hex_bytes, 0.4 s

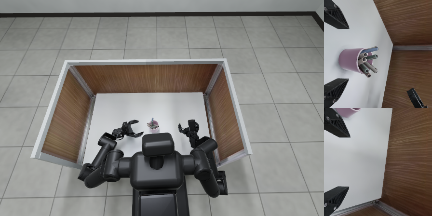R 206 1186 490, -10 60 79, 99 -3 15, 108. L -160 1295 496, 84 36 41, 45 -3 -89, 108. Camera 1400, 0 89 46, 100 0 0

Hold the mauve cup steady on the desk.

8008008008008008000006CB85D9FA55789B951000
